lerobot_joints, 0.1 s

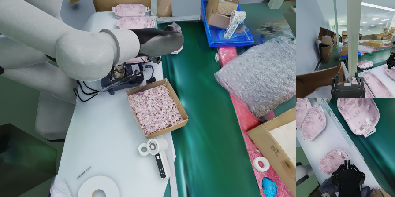R joints 85 34 -116 -73 83 49 33, 417 -102 26, -18 40 -90, 73 -56 -39, 6. L joints 36 11 -31 -123 -18 15 -38, 366 320 166, 93 -28 -24, -29 -96 0, 69. Camera 366 -714 790, 3 46 -89, 100 -7 -1
{"right_j1.pos": 85.2, "right_j2.pos": 33.9, "right_j3.pos": -115.5, "right_j4.pos": -72.8, "right_j5.pos": 83.0, "right_j6.pos": 48.7, "right_j7.pos": 33.3, "right_grip.pos": 9, "left_j1.pos": 36.0, "left_j2.pos": 11.1, "left_j3.pos": -30.9, "left_j4.pos": -123.2, "left_j5.pos": -18.1, "left_j6.pos": 14.7, "left_j7.pos": -37.6, "left_grip.pos": 100}

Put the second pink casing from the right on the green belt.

{"right_j1.pos": 86.3, "right_j2.pos": 34.4, "right_j3.pos": -115.3, "right_j4.pos": -73.9, "right_j5.pos": 83.1, "right_j6.pos": 49.7, "right_j7.pos": 33.2, "right_grip.pos": 0, "left_j1.pos": 36.0, "left_j2.pos": 11.1, "left_j3.pos": -30.9, "left_j4.pos": -123.2, "left_j5.pos": -18.1, "left_j6.pos": 14.7, "left_j7.pos": -37.6, "left_grip.pos": 100}
